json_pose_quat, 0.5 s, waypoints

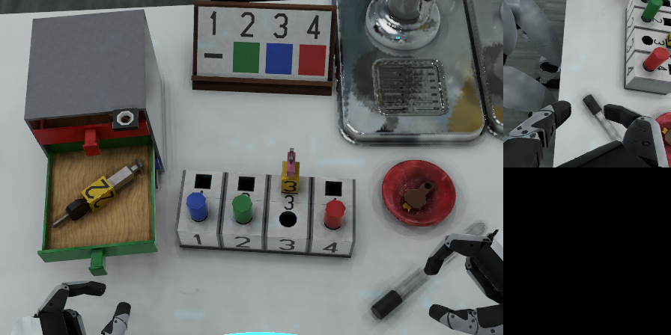R 218 -186 130, 2 69 -72, 99 6 9, 34, tips 11 108 170, 8 163 177, -1 112 105, -22 117 102, -41 128 102. L 219 188 80, 75 -60 -27, 62 78 0, 27, tips 13 112 162, 20 160 176, 17 111 102, 38 117 97, 57 126 94. Camera -18 -4 843, 48 3 -88, 2 -100 -3
{"right": {"position": [0.218, -0.186, 0.130], "rotation": [0.242, -0.623, -0.687, -0.286], "gripper": 0.034, "thumb": [0.011, 0.108, 0.170], "index": [0.008, 0.163, 0.177], "middle": [-0.001, 0.112, 0.105], "ring": [-0.022, 0.117, 0.102], "little": [-0.041, 0.128, 0.102]}, "left": {"position": [0.219, 0.188, 0.080], "rotation": [0.570, 0.264, 0.752, -0.200], "gripper": 0.027, "thumb": [0.013, 0.112, 0.162], "index": [0.020, 0.160, 0.176], "middle": [0.017, 0.111, 0.102], "ring": [0.038, 0.117, 0.097], "little": [0.057, 0.126, 0.094]}}

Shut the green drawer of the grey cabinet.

{"right": {"gripper": 0.037, "thumb": [0.011, 0.109, 0.169], "index": [0.008, 0.162, 0.177]}, "left": {"position": [0.241, 0.191, 0.081], "rotation": [0.572, 0.261, 0.751, -0.202], "gripper": 0.035, "little": [0.057, 0.126, 0.093]}}
